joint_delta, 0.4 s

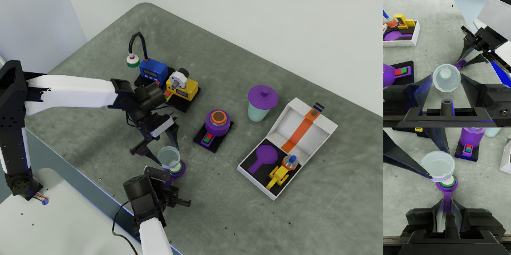R joints 60 93 40 -3 26 32, 247 -32 23, 61 21 -77, 33 -94 0, 18. L joints -27 110 76 -39 41 68, 312 15 67, -13 -68 -72, -98 18 0, 66. Camera 80 -241 821, 40 29 -87, 59 -81 0

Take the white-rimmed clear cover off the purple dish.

R501497500494501501523 L523246216695402230490
